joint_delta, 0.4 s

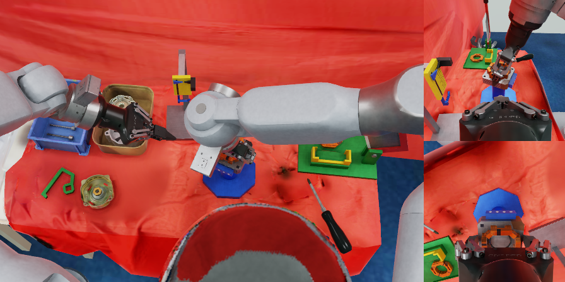R joints 34 85 -85 95 -2 -18 -70, 448 36 129, 27 -10 -96, 32 95 0, 80. L joints 126 30 -53 -95 -73 -17 47, 440 165 191, 7 -82 -57, -100 -9 0, 0. Camera -33 21 1107, 46 5 -89, 12 -99 0

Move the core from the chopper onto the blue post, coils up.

R493497500495502497502518
